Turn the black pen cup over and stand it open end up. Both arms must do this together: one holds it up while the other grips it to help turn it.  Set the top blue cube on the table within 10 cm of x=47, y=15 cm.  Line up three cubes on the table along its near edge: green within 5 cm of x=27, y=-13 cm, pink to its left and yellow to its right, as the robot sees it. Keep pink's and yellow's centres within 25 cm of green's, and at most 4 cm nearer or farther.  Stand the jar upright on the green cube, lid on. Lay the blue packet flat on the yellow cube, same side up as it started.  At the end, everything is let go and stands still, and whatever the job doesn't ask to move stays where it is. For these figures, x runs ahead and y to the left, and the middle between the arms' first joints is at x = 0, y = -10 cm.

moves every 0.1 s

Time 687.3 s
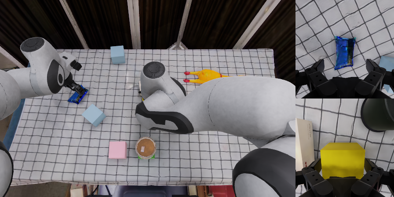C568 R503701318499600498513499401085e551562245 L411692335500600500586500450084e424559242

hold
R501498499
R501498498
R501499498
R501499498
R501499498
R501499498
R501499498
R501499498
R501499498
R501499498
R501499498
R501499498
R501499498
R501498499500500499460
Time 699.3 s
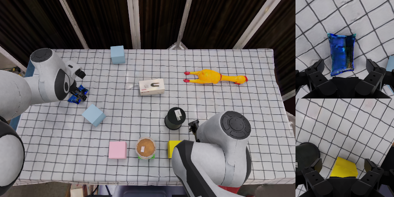C568 R551682272501600501543500410085e543543183 L411705333499600499584500445084e424564248

R539495518497471501500 L499515510502502499500
R539496519497471501500 L499510511502502499500
R539497520496471501500 L499507512502502499500
R539498520496471501500 L499506511
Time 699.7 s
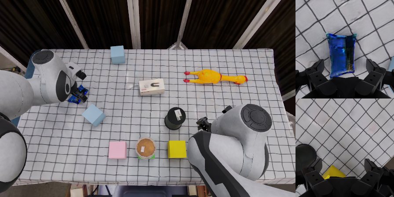C568 R562679276502600502567500426085e546542186 L411706333499600499583501445084e424565249

R539498520496471501500 L499506510
R540499520496472501500 L499506509
R542499520496472501500 L499506507
R543499520496471500500 L500504505
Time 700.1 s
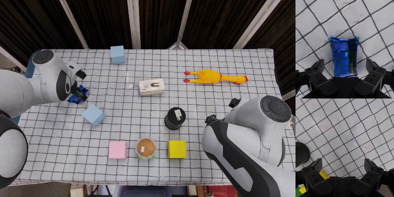C568 R573677281502600502585499448085e549542191 L410707335499600500582501443084e423566250

R544499521497471500500 L501502503
R544499521497472500500
R542500519496474500500 L501499500
R534501515496479500500 L501498499
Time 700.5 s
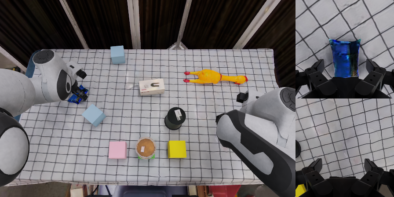C568 R584676286502600502596499473085e553542195 L411708336500600500582500443084e423567251

R530502514496482500500 L500498498
R526502512496485500500 L500499498
R524502511497487500500 L500499498
R523502509497489500500 L500499498
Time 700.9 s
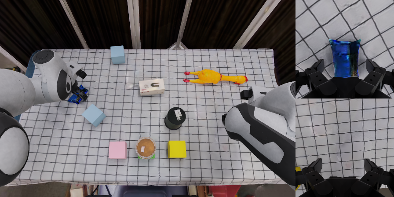C568 R589675289502600502599498487085e555542198 L411708336500600500582500443084e423567251

R521503507497490500500 L500499498
R517504505496493500500 L500499498
R516504505496494500500 L500499498
R516503505497494500500 L500499498
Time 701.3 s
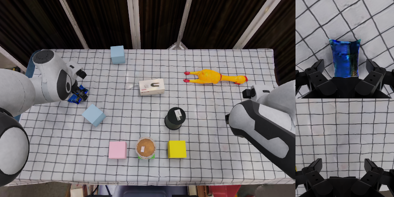C568 R592675290502600502600498494085e557542200 L411708336500600500582500443084e423567251

R517503506497494500500 L500499498
R518503505497494500500 L500499498
R515503504497495500500 L500499498
R513504503497497500500 L500499498
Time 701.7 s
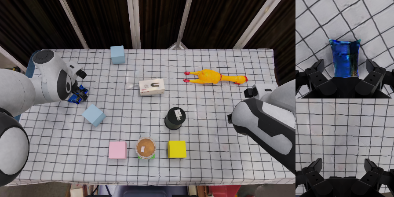C568 R594674291502600502600498499085e557542201 L411708336500600500582500443084e423567251

R510504502497498500500 L500499498
R509504502497499500500 L500499498
R509504502497499500500 L500499498
R509504502497499500500 L500499498
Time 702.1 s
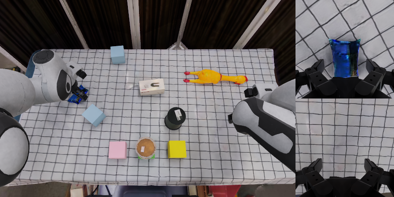C568 R595674291502600502600498500085e558543202 L411708335500600500582500443084e423567251

R508504502 L500498499
R506503502
R503502501
hold
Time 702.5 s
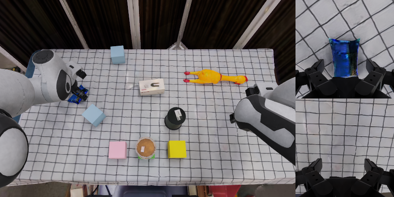C568 R597676291502600499600498500085e559543204 L411708335500600500583500443084e423567250

hold
R499498499
R499498499
R499498499
R499498499
R499498499
R499498499
R499498499
R499498499
R499499499
R499499499
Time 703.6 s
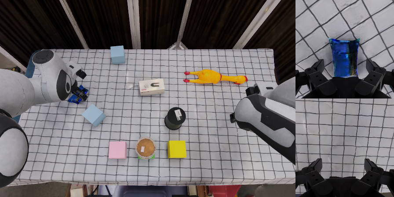C568 R597675292502600500600498501085e559543204 L411708335500600500582500443084e423566250

R498500498
R498500498
R498501498
R499501499
R499501499 L500501500500500500460
L500501500500500500460
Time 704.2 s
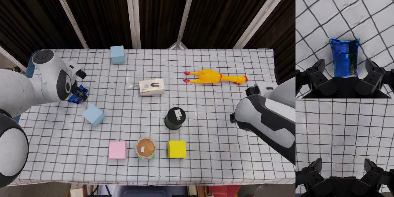C568 R597675291502600499600498501085e559543204 L411708335500600500582500443078e423566250

L500501500500500500460
L500501500500500500460
L500501500500500500460
L500501500500500500460
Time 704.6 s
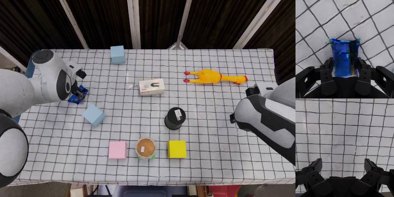C568 R597675291502600499600498501085e559543204 L411707335500600501582501443046e423566250

L500501500500500500460
L500502499499500500460
L500502499499500500460
L500502499499500500460
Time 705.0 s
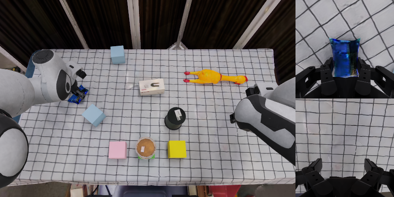C568 R597675291502600499600498501085e559543204 L411707335500600500582500443045e423566250

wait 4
L500492500
L500483500
L507463496
L513444495
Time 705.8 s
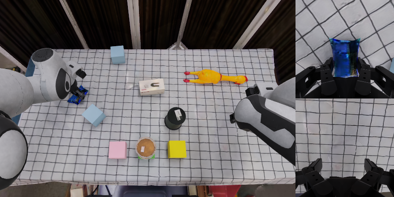C568 R597675291502600499600498501085e559543204 L411705334500600498582499443045e424565248

L528433488
L541430479
L546442471
L545456468
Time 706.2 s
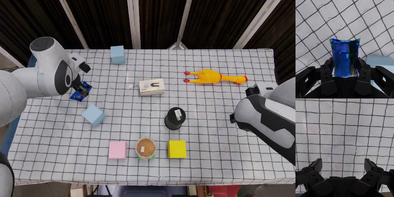C568 R597675291502600499600498501085e559543204 L423688331501600498582498442045e427556238

L541467467502498501490
L527477475502498502490
L527481476502498502490
L529481477502499502490
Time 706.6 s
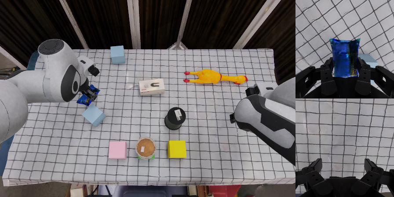C568 R597675291502600500600498501085e559543204 L433683324501600498582498442045e430551230

L535480475503499501490
L529481480503499501490
L530480479503498502490
L531480478503498502490
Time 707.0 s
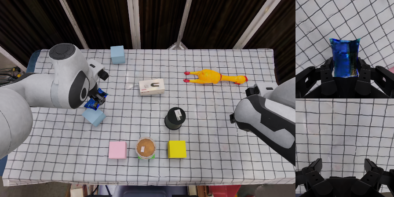C568 R597675291502600500600498501085e559543204 L443681318501600498582498442045e432549225

L535479476503498502490
L528481480503499502490
L529481479503499502490
L530480479503498502490
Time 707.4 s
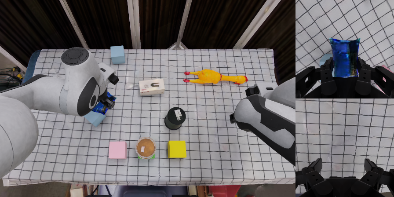C568 R597675291502600500600498501085e559543204 L452678313501600498581498442045e433547220

L534480476503498501490
L527482481503498501490
L528481480503498501490
L530481479503498501490
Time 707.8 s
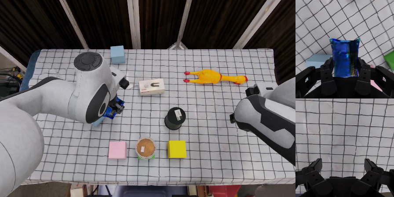C568 R597675291502600500600498501085e559543204 L463675306501600498581498442045e435545214

L534480477503498501490
L528482481503498501490
L529481480503498501490
L531481480503498501490
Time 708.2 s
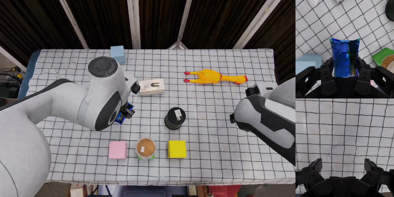C568 R597675291502600500600498501085e559543204 L472672301500600498581499442045e436544211

L535481478503498501490
L528483482503498500490
L530483481503498500490
L531482480502497500490
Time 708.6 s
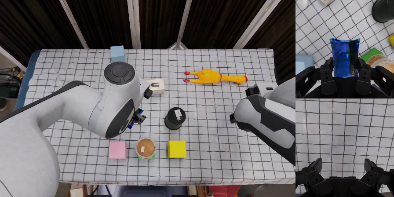C568 R597675291502600500600498501085e559543204 L483669295500600498581499441045e437544207

L535481477502497500490
L529483482502497500490
L531482482503497500490
L533481483503497500490
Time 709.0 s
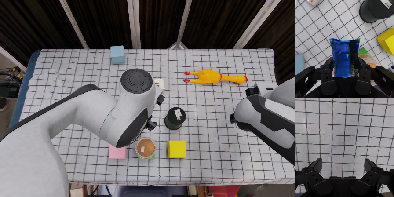C568 R597675291502600500600498501085e559543204 L492667288499600498581500441045e437543204

L538480481503497499490
L531481485502498499490
L533481485502498499490
L534481485502497500490
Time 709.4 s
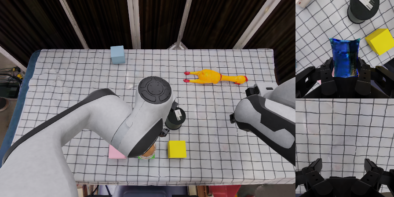C568 R597675291502600500600498501085e559543204 L501664282499600498581499441045e438543201

L539480483502497500490
L533482487502497499490
L536486486502497499490
L537489486502497499490
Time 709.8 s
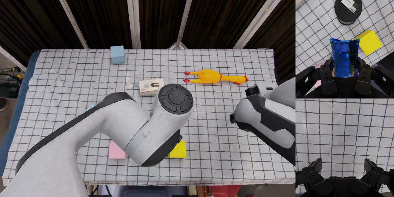C568 R597675291502600500600498501085e559543204 L512661276499600499581500441045e440543200

L542492483502497499490
L535494487502498500490
L534505489
L533515491
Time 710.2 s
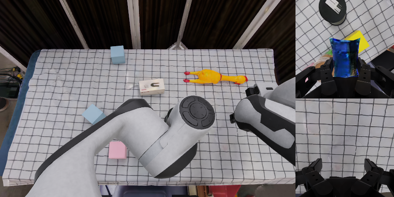C568 R597675291502600500600498501085e559543204 L521661269499600498581500442045e442543201

L535524492502497500490
L530520497502498499490
L526527501503498498490
L521532505503498498490
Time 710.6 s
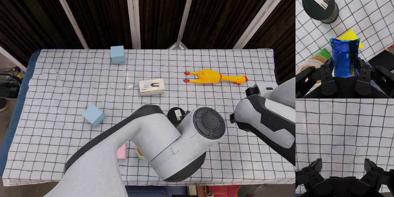C568 R597675291502600500600498501085e559543204 L527669265498600497581500442045e446545207

L519537506504498498490
L517530505504498498490
L515528505504498497490
L513524506504499497490
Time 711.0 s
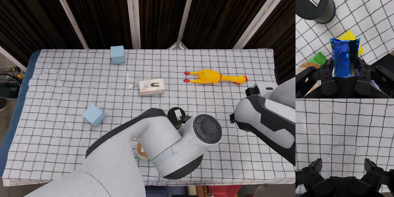C568 R597675291502600500600498501085e559543204 L529680264497600497582500442045e450548214

L511520507504499497490
L509515507504499497490
L508512508504498497490
L508510508504498497490
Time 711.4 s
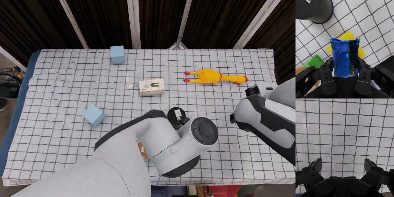C568 R597675291502600500600498501085e559543204 L529685264497600497582500442045e452550217

L508508508504498497490
L508505507504499497490
L508505507504499497490
L508505507504499497490
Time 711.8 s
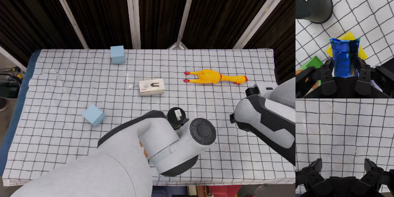C568 R597675291502600500600498501085e559543204 L529688265497600497582500442045e453551220

L508506507504498497490
L508506507504498497490
L508504507504498497490
L508501506504499497490
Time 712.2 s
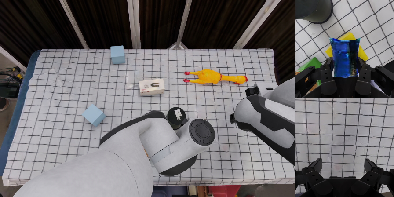C568 R597675291502600500600498501085e559543204 L529690265498600497582500442045e454552221

L508500506504499497490
L508500506504499497490
L508500506504499497490
L508500506504499497490
L506500504503499498490
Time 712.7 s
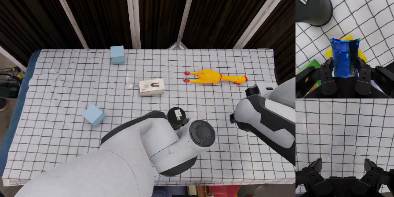C568 R597675291502600500600498501085e559543204 L531690266499600499582500443045e454552221

L504500503
L502500501
hold
hold
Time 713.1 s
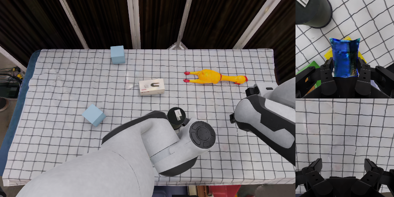C568 R597675291502600500600498501085e559543204 L531690266500600500582500443045e455552221

hold
hold
L499500500500500500524
L499500500500500500524
L499500500500500500524
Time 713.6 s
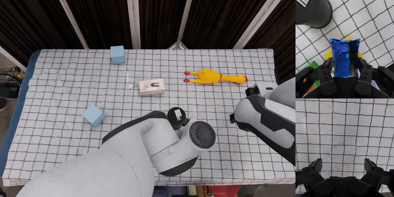C568 R597675291502600500600498501085e559543204 L531690266500600500582500443055e455552221

L499500500500500500518
L500499500500500500510
hold
hold
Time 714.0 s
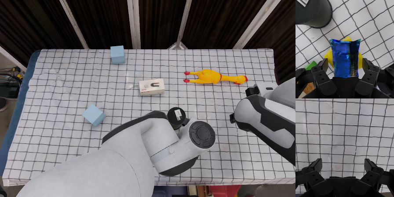C568 R597675291502600500600498501085e559543204 L531690266500600500582500443069e454552221

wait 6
L500490500
L500481500
L497466502499499498500
L493455502498499496500
L489451502497500496500
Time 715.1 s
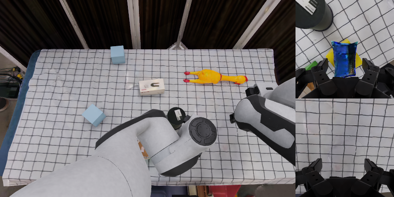C568 R597675291502600500600498500085e559543204 L533683268504600501583497445069e452550217

L480452505496499491500
L472456507494498487500
L470468504494499488500
R490500500 L466474506494498485500
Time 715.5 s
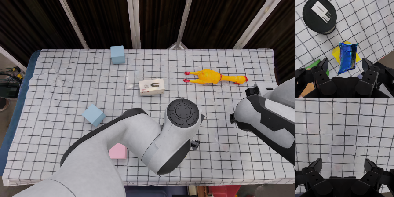C568 R597675291502600500600498500085e559543204 L529670273517598497584484448069e445545208

R481500500 L466477506493498482500
R467501499 L469480506493498481500
R456501497 L470482507494498482500
R451501494 L474484505495499483500
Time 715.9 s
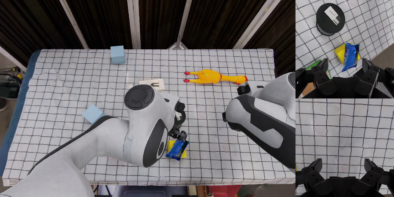C568 R588676293501600499600499501085e557543204 L520665277535593492582465454069e440543203

R449499492 L479485503495499483500
R450497491 L481486502494499483500
R451496490 L482486502494499483500
R463496490 L487488500496500487500
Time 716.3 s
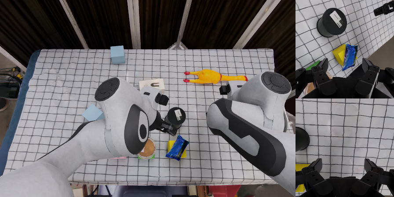C568 R573677294501600499600499501085e554543203 L515662281549586490577451459069e438543202

R464496490 L488488501496500487500
R463497490 L489487500496500485500
R457497491 L487485502495499483500
R465497491 L488487501496499486500
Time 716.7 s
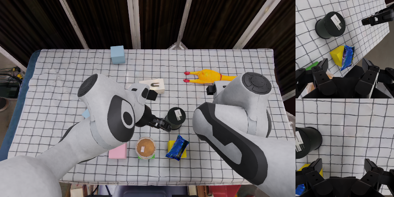C568 R561677293501600499600499501085e552542201 L511660283560579488572440463069e436543202

R463498491 L487487502497499485500
R463499491 L489486502497499484500
R458500491 L488484503496499482500
R467500491 L490486502497499485500
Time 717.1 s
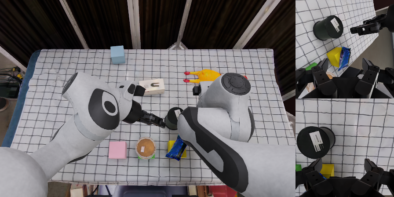C568 R548677293501600499600499501085e550542201 L507657285570571486564430468069e434543203

R465503492 L489486504497499485500
R465506492 L489486505497499483500
R462508493 L489486506496498481500
R466515494 L485484511495497478500
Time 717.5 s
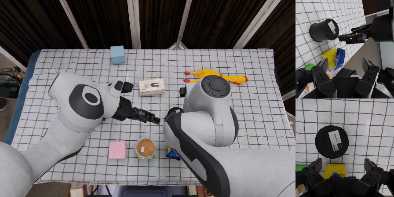C568 R539678293502600500600498501085e548542201 L503654287578562486557422472069e433543204

R473520495 L481483514495496475500
R485518496 L479481518494496473500
R495513497 L478480521495495472500
R502507498 L478479524495495471500
